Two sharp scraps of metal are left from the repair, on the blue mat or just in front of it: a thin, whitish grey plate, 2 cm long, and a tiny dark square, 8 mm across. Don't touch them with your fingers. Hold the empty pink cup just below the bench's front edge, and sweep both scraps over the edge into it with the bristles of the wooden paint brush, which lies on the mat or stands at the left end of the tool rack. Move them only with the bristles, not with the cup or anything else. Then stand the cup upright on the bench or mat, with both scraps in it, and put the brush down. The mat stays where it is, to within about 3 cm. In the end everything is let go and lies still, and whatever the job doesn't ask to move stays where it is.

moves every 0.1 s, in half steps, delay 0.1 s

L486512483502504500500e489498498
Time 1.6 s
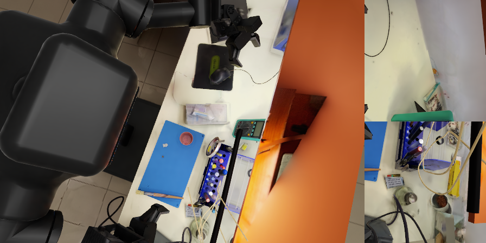C580 R489672195556582488479500402107e389647178 L571703343563557447435500424107e451660362

L444540437506518501500e464494496
L383572375509534504500e431484493
L320584324507546504500e401470490
L273568292499552504500e384456486
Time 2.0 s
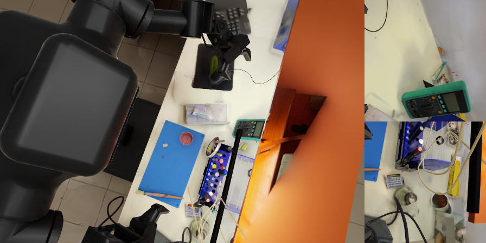C580 R489672195556582488479500402107e389647178 L552713322552560439421506439107e441657361

L345536370495532505500e426468490
L341510373489530505500e428462490
L320482353485534497500e419450488
L306468344478532501500e416444484
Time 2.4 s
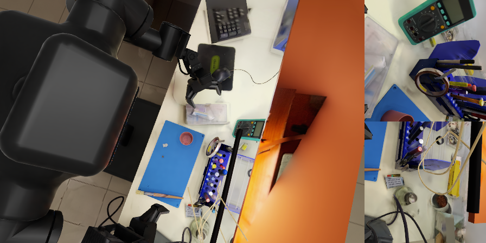C580 R489672195556582488479500402107e389647178 L523716296537556426409504458107e427651359

L372470407484518502500e447458492
L444486462492506502500e477480497
L484496491
hold
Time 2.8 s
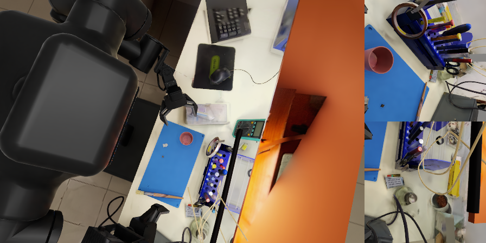C580 R489672195556582488479500402107e389647178 L501712279528549418405500468107e417644358

hold
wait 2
L503512493500500500494
L504526491500500500494
L509548484500500500484e544524523
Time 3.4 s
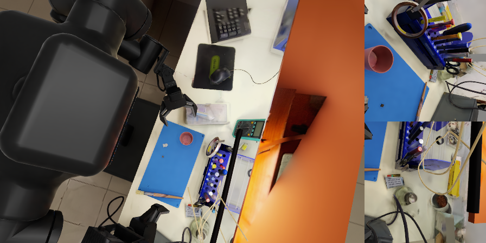C580 R489672195556582488479500402107e389647178 L501714278528549418405500468102e419646358

L512562479500500500487e558532528
L508564472502504501481
L511554469502504500488
L512534479500502500493e538522506
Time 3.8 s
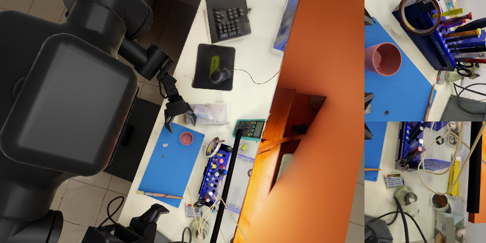C580 R489672195556582488479500402107e389647178 L503726273527550418405500468081e427651360

L511522477e537518510
L509520475
L510518473
L510516479
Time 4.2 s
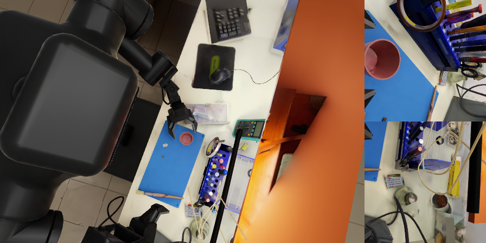C580 R489672195556582488479500402107e389647178 L505729269527550418405499469080e433655359

L509512484e526510506
L505510487e527508512
L504510491
L504510489
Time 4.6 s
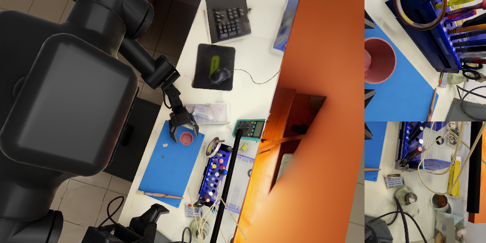C580 R489672195556582488479500402107e389647178 L506731266527550417405500469080e436657359

L506508490
L504508489
L504508493e518504508
L501504498500500500460e517502510
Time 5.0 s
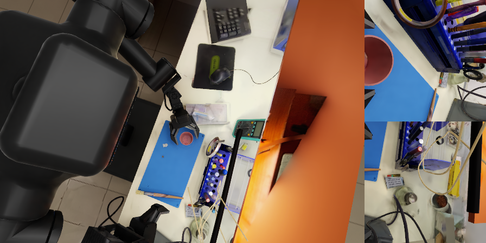C580 R489672195556582488479500402107e389647178 L506732264527549418405499468080e437658358

L500504502502502500460
L500502502502500500468
L500502502500500500485
L500502502500500500485
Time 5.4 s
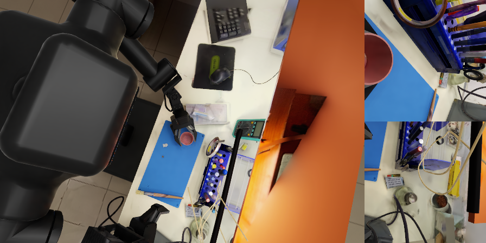C580 R489672195556582488479500402107e389647178 L507733263527550418405500468053e439658359

L500502502500500500485
hold
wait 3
R499504502499490502500 L500496500
R495510505497482505500 L500488500
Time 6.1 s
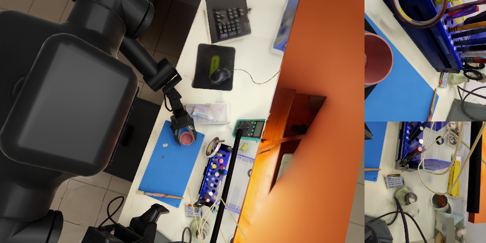C580 R489673196556582490482500402107e389646176 L507733263527550418405500468053e439658359

R493514506495472505494 L498480500
R493518506496466507494e509468459 L498474499
R493518504494464508492e513460448 L489478498
R489520505492462508495 L481480496
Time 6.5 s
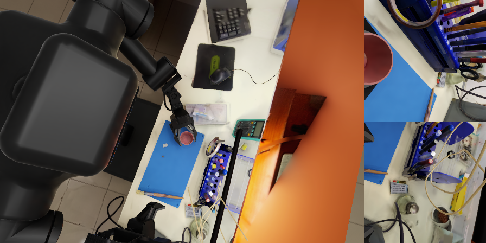C580 R488676198553585500505497400101e392642171 L506729263527550418405500468053e438656361

R491516504494468508493 L472488496e493488514
R497512503495476505495e515472466 L468492493e493488514
R497512505495476505500e510464463 L465496492
R493510506497482505500 L475494491
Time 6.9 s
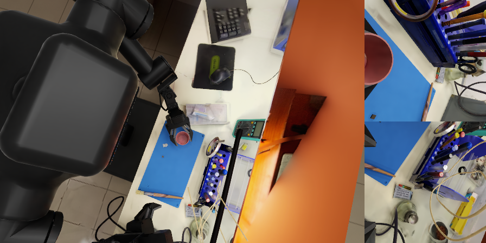C580 R487679199549587507523495403095e394638165 L501728263528550418405500468053e436655362

R495508503497484503500 L476494493
R495508505497480503500e507462470 L473494492500502500490
R496510509497478505500e509442457 L467496489
R489512505495480505500 L473496490
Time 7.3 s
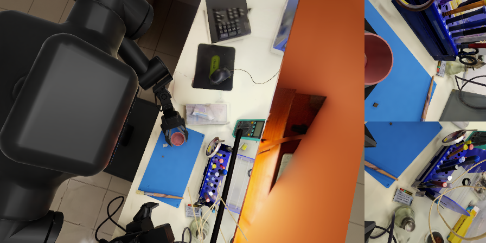C580 R486681200545589512538493408094e396632160 L496728262527551418405500469053e434653363

R491512506497482505493 L472496492
R492510508497480505492e516438461 L471494490498502499490
R493512506495478505494e524420453 L467494489
R486514503496480507500 L473496492
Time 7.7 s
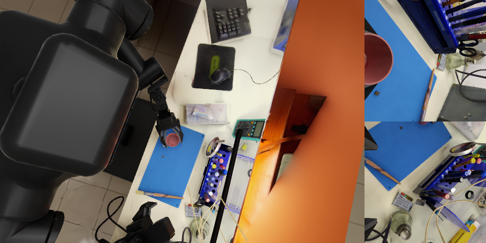C580 R485683201541590516551492414087e399622153 L491728261526550418405501470053e432652363

R489514505497480507500 L472498492
R493512506497480505500 L470496493
R491514506495478505500e536438471 L465496492
R493510504497482505500e535440475 L472496492
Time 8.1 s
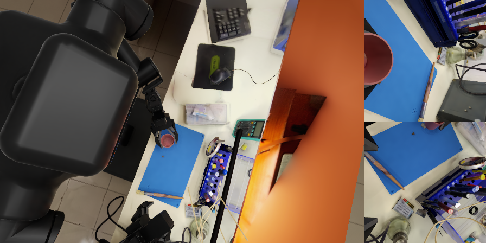C580 R484685203535591520563493422087e404612148 L485728261526550418405501470053e430650363

R492512500495480505493 L473496490
R493514504497480505493 L471496490498502500490e497494505
R490514502496478507494 L467496491e497494507
R497508503497482505500e503538505 L472498494
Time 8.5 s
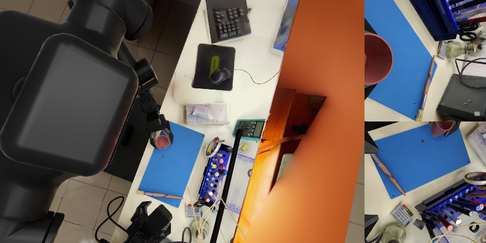C580 R481688203527594522574494433080e409606145 L480728259526550417404500471053e428649364

R505504513500482500500 L472498492
R499508506497480503500 L470496493
R492510510497478505500 L465496492
R496508511499482502500 L472496492
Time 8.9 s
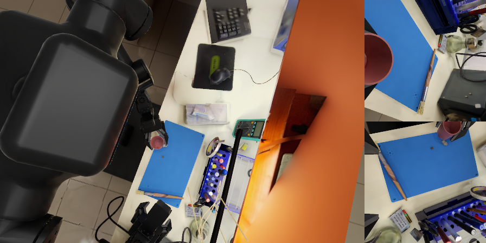C580 R481690204522595524583495444080e410612146 L475728259526550417404501471053e427648364

R496508509499482504492 L472496492499502502490
R496510509499480504492 L471496490
R496512509499478504495 L467496491
R496510507499482502500 L473496492
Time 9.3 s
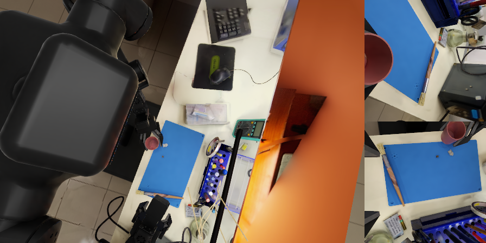C580 R480692205516595525589497454073e411614146 L470728258524550417404500472053e426647364

R496510507499484502500 L473496492
R495510505499480502500 L471496490
R497512507499478502500 L465496490498502500490
R497512503499482502500 L472494492e499496504
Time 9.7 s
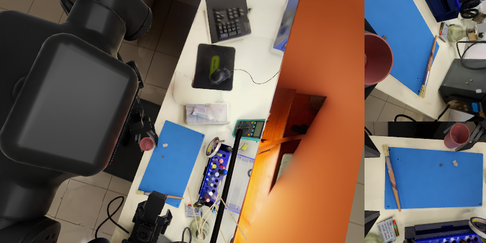C580 R479694206511596526595498469073e413615146 L464728257524550417404500472053e424646364

R497512505500482502494 L473494492
R499512502500480502494 L472496492
R500512500500478502495 L467496491
R500510502500482502500 L472496492
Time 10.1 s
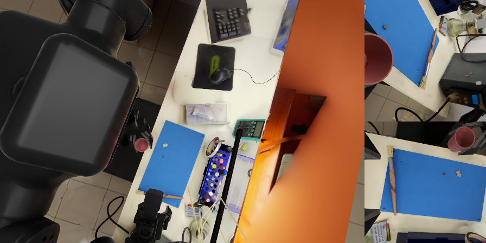C580 R479696207506596527598499482068e413616146 L460728256524550417404500473053e423645364

R500512502500480500500 L473498492
R501514504502474500500 L471502490
R500516500500476502500 L471502490498502500490
R500518500500470502494 L475508491e506506499
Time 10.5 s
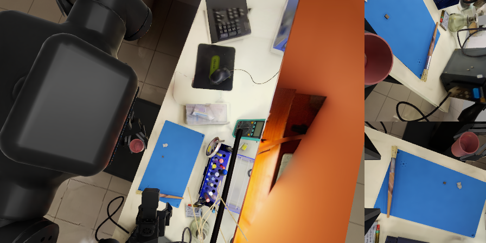C580 R479698208500596528600500500067e414617147 L454729255523550417404500473053e422645363

R501518504502464500494 L482514494
R502520501502464500493 L490522494
R502520501502466500500 L497524495
R502514501500476500500 L503516493
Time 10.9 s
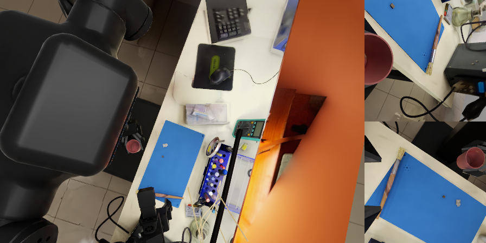C580 R478701208494596528597499523060e416620147 L451733255523550417403500474053e424647362

R502514501500476500500 L503516493
R501516504502470501500 L501520494
R502514501500476502500 L501518496
R504514501500476500494 L503518495e519516495
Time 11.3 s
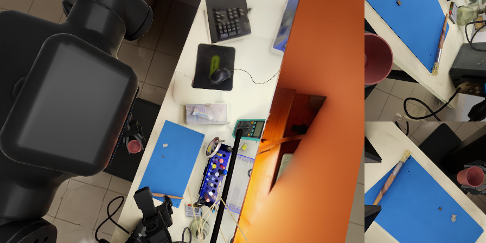C580 R478704209487595527591500542059e419623148 L451738255523550417403500474053e425650360

R503516503502470500494 L503520493e521518493
R502512501502476500500 L501516494
R504512501500476500500 L501516494
R502516501500470500500 L501520494
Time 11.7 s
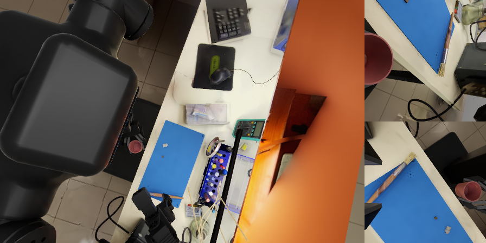C580 R478707209482595524580500560053e423627150 L451743255523550417403500474053e428653358

R503514503502476500500 L501518494
R502514501500476500494 L501518494
R502516501500470500494 L501520494e520518489
R503512503502476500500 L501516494e521516493
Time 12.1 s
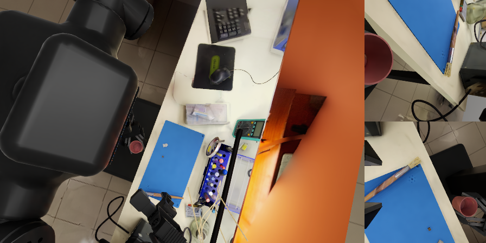C580 R478710209477595521566499575049e427631151 L451748255523550417404500473053e431655356

R504512501500476500500 L503516493
R502516501500468500500 L501520494
R503514503502476500500 L501518494
R504514501500478502494 L501518494
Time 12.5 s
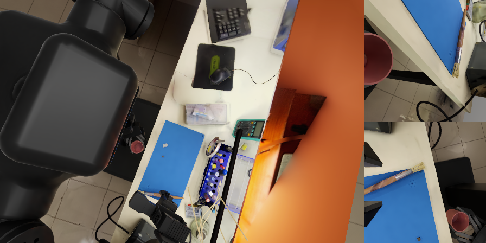C580 R478713210474595517552499586048e432635153 L451752255523550417403500474053e434658353

R504518501500474502494 L501520494
R505516505502478500500 L503516493
R504516501500482500500 L502514491e524514488
R504516499500484500500 L502514491e526516488
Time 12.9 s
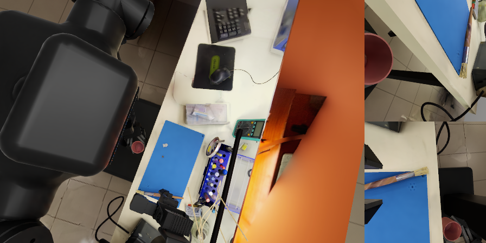C580 R478716210470595513538499593043e436637156 L451756255524550417404500473053e436661350

R504518501500484500500 L501516494
R504512499500490500500 L503508493
R504510501500492500500 L504504491
R504512499500490500500e521498503 L506502490
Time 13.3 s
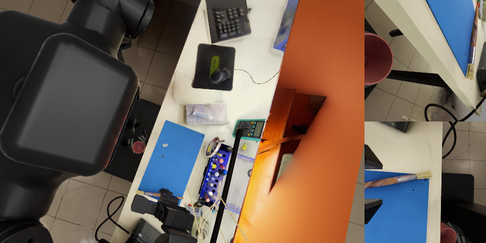C580 R479718210469595511530499595043e440639157 L451759255523550417403500474053e439663348

R504514501500490502500e524500505 L506504492
R506512499500490500500 L506502490
R504512499500492500500 L504502491e518508498
R502510500500494500500 L506498490e519506502
